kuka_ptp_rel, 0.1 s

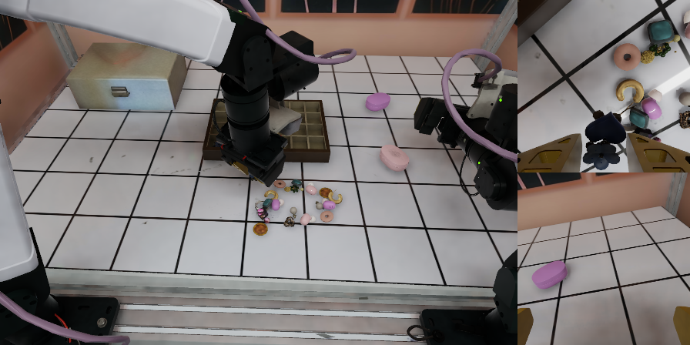R joints -5 90 12 65 2 7, 362 -337 101, 97 -11 -22, -13 -98 -11, 93. L joints -53 106 76 -53 -4 -17, 233 24 64, 13 -6 -99, -57 -82 -2, 24. Camera -151 4 468, 69 3 -72, 3 -100 -1

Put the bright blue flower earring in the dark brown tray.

L: PTP_REL {A1 1.82, A2 -0.56, A3 -0.97, A4 1.90, A5 -0.35, A6 0.58}
L: GRIP(22.6)
